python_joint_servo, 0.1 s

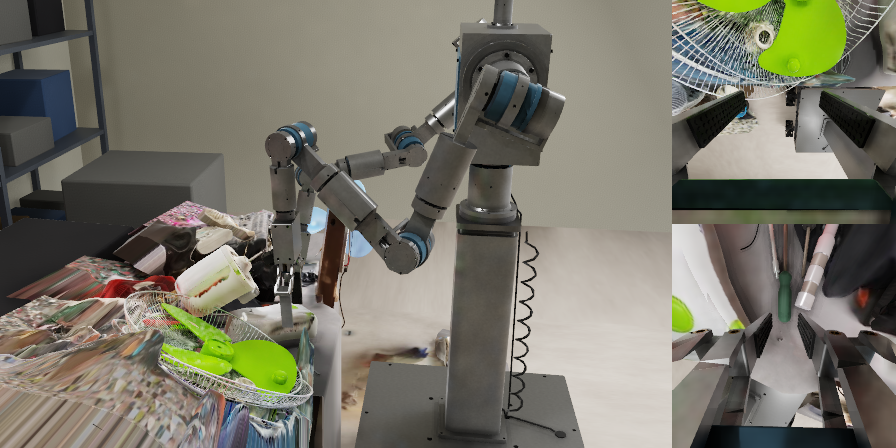R joints 138 -98 -114 -35 22 69 -5, 516 -67 51, 16 21 -96, 40 -91 -13, 35. L joints -110 -90 104 -110 -8 132 -19, 403 392 258, -5 0 -100, 0 -100 0, 92. Camera 131 1705 948, 13 -93 -34, -99 -14 0
right.servo_j([2.408, -1.707, -1.992, -0.606, 0.377, 1.211, -0.083])
right.gripper.move(0.035)
left.servo_j([-1.928, -1.564, 1.817, -1.919, -0.146, 2.306, -0.330])
left.gripper.move(0.092)

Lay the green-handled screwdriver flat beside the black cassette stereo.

right.servo_j([2.410, -1.711, -1.995, -0.596, 0.375, 1.203, -0.079])
right.gripper.move(0.034)
left.servo_j([-1.923, -1.560, 1.814, -1.924, -0.147, 2.306, -0.328])
